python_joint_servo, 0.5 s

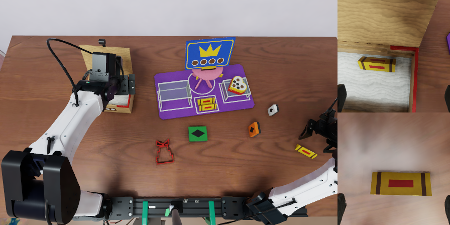R joints -48 125 92 -72 3 -17, 223 -516 53, -21 14 -97, -52 -85 -1, 94. L joints -7 95 66 -25 -4 -5, 426 214 146, 58 1 -82, 0 -100 -1, 93. Camera 67 36 793, 35 -1 -94, 0 -100 1
right.servo_j([-0.831, 2.181, 1.601, -1.250, 0.060, -0.292])
right.gripper.move(0.094)
left.servo_j([-0.130, 1.664, 1.151, -0.441, -0.070, -0.093])
left.gripper.move(0.093)

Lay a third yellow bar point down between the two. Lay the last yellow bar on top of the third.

right.servo_j([-0.843, 2.185, 1.597, -1.250, 0.071, -0.309])
right.gripper.move(0.095)
left.servo_j([0.017, 1.685, 1.023, -0.248, 0.067, 0.083])
left.gripper.move(0.094)
